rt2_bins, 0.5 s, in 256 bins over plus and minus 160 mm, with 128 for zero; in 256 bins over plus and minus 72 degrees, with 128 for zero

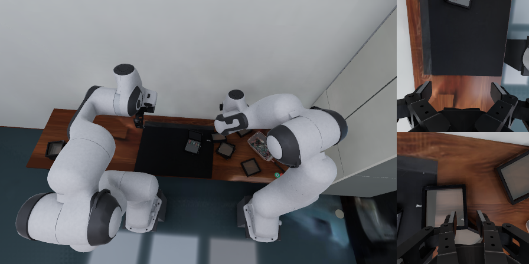R 413 -116 102, -1 0 -100, 16 -99 0, 29. L 330 309 311, 1 2 -100, -100 0 -1, 85. Camera -178 17 1156, 47 3 -88, 7 -100 1

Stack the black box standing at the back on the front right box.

0 128 128 101 128 129 129 167 128 128 128 128 128 128 0
